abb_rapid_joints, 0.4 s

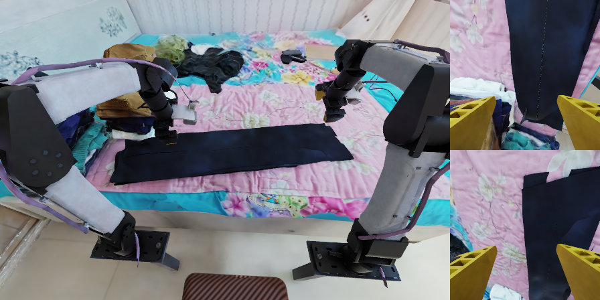R joints -2 118 110 -62 -1 80, 478 -321 156, 34 1 -94, -93 -15 -34, 89. L joints -15 94 80 -60 -5 67, 349 235 159, 30 1 -96, -94 -16 -29, 90. Camera -92 6 563, 65 7 -76, 7 -100 -4
T_ROB_R: MoveAbsJ [-1.7,118.5,110.2,-61.9,-0.7,80.1], vmax, fine, tool0;
T_ROB_R: g_MoveTo 89.1;
T_ROB_L: MoveAbsJ [-14.5,93.8,79.9,-59.7,-4.6,67.3], vmax, fine, tool0;
T_ROB_L: g_MoveTo 89.7;

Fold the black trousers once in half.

Stop;
